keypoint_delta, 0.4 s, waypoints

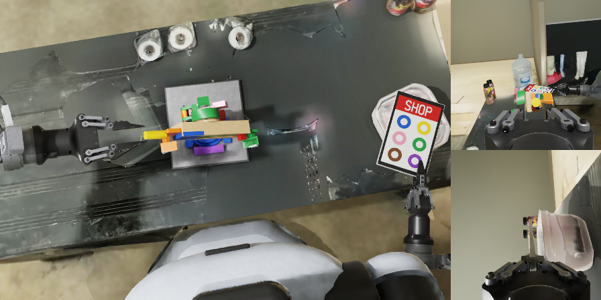R 464 1373 189, 7 -1 100, -3 100 1, 8. L -158 1061 203, 94 30 16, 15 5 -99, 27. Camera 1500, 0 99 16, 100 0 0

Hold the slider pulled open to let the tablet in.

R494454502474488498478472501 L522507501499499503501500494
